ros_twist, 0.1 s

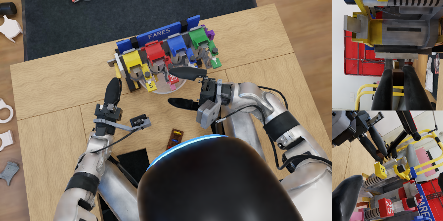R 285 -55 376, 54 83 -8, 46 -21 86, 85. L 364 70 324, 83 -55 4, 4 -1 -100, 12. Camera 118 34 942, 21 -9 -97, -38 -92 0

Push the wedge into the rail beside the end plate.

right_twist: {linear: {x: 0.000, y: 0.000, z: 0.000}, angular: {x: 0.00, y: 0.00, z: 0.00}}
right_gripper: {position: 0.085}
left_twist: {linear: {x: 0.007, y: -0.001, z: 0.001}, angular: {x: 0.02, y: -0.01, z: 0.02}}
left_gripper: {position: 0.000}
